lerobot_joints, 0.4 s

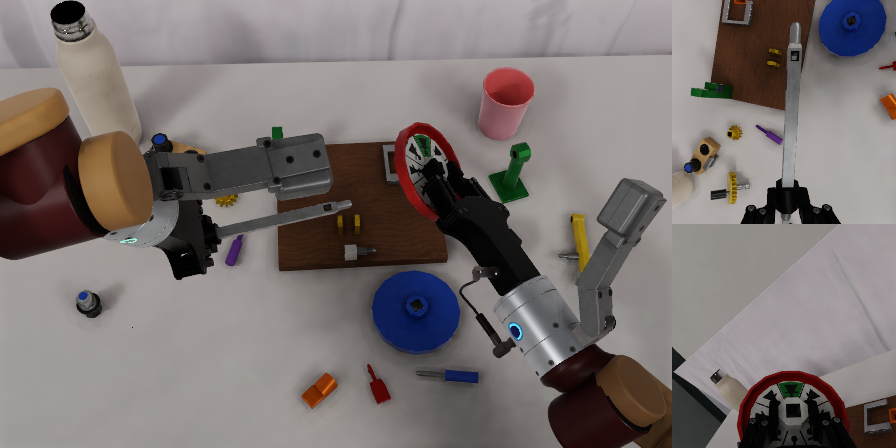R joints 26 38 -49 -98 80 -17 -9, 569 -86 193, 91 41 5, 35 -69 -64, 26. L joints -108 48 110 -97 -42 47 -41, 520 146 178, 36 -16 -92, -93 -16 -34, 20. Camera 172 42 774, 51 -3 -86, -6 -100 0
{"right_j1.pos": 26.0, "right_j2.pos": 37.6, "right_j3.pos": -49.3, "right_j4.pos": -97.7, "right_j5.pos": 79.8, "right_j6.pos": -16.7, "right_j7.pos": -9.1, "right_grip.pos": 37, "left_j1.pos": -107.6, "left_j2.pos": 47.7, "left_j3.pos": 110.4, "left_j4.pos": -96.9, "left_j5.pos": -42.1, "left_j6.pos": 47.5, "left_j7.pos": -41.1, "left_grip.pos": 28}

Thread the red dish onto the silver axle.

{"right_j1.pos": 26.6, "right_j2.pos": 38.8, "right_j3.pos": -43.0, "right_j4.pos": -92.4, "right_j5.pos": 92.8, "right_j6.pos": -13.5, "right_j7.pos": 4.9, "right_grip.pos": 0, "left_j1.pos": -103.8, "left_j2.pos": 41.4, "left_j3.pos": 107.0, "left_j4.pos": -90.9, "left_j5.pos": -42.7, "left_j6.pos": 44.0, "left_j7.pos": -35.1, "left_grip.pos": 0}
